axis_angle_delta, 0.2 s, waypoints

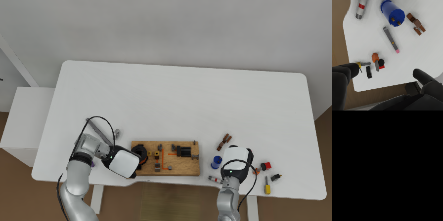R 308 -288 166, 29 -42 -86, 96 10 27, 86, tips -8 58 198, -16 164 200, -17 98 120, -37 101 116, -58 103 121. L 307 119 106, 19 -17 -97, -59 -80 2, 32, tips -6 80 199, -5 127 203, 5 92 124, 26 97 121, 46 101 126. Camera -3 -30 1193, 45 0 -89, 0 -100 0

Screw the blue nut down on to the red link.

right rotation: 0.99 0.14 0.00 0.1; gripper: 9.0; thumb: 0.0 0.1 0.0; index: 0.0 0.0 0.0
left position: 0.0 0.0 0.0; rotation: -0.17 -0.96 0.24 0.1; gripper: 5.0; thumb: 0.0 0.0 0.0; index: 0.0 0.0 0.0
